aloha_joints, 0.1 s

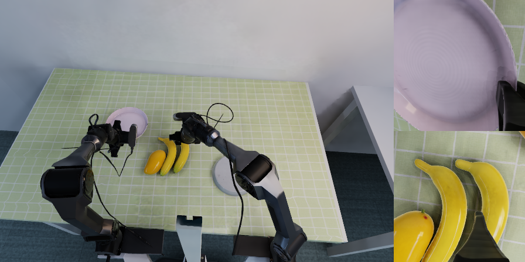R joints 46 123 -107 -5 57 39, 375 61 87, 27 17 -95, 19 -98 -12, 49. L joints 5 92 -53 -4 30 98, 361 329 79, 40 1 -92, -92 -1 -40, 4. Camera -120 0 952, 53 2 -85, 6 -100 2
[0.082, 1.601, -0.926, -0.076, 0.526, 1.714, 0.04, 0.802, 2.155, -1.872, -0.091, 0.991, 0.677, 0.49]

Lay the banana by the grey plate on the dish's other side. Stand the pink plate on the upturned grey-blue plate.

[0.082, 1.601, -0.926, -0.076, 0.526, 1.714, 0.00, 0.854, 2.192, -1.808, -0.232, 0.908, 0.864, 0.49]
